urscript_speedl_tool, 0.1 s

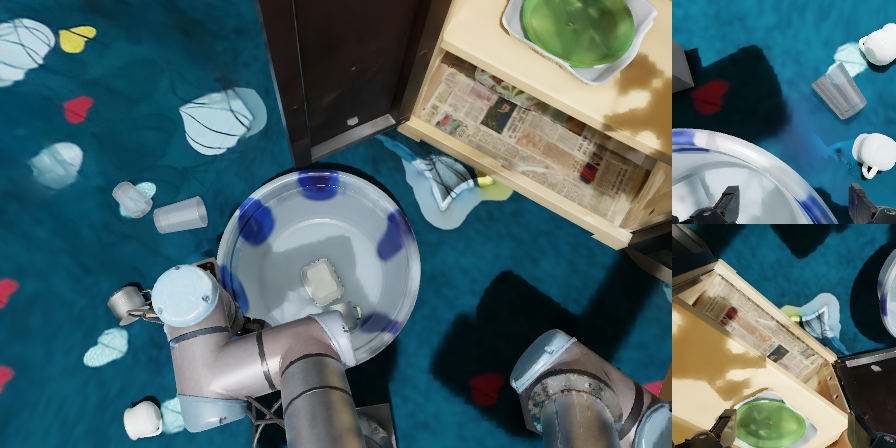R 463 479 237, -10 88 46, -99 -3 -17, 87. L -190 861 19, -1 99 -11, -98 1 18, 86. Camera 1101, 0 97 25, 100 0 0

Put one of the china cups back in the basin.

speedl(in_tool([0.000, 0.000, 0.000, 0.00, 0.00, 0.00]), a=5) # right
rq_move(0) # right
speedl(in_tool([0.244, 0.125, 0.074, 0.04, 0.17, 1.05]), a=5) # left
rq_move(3) # left
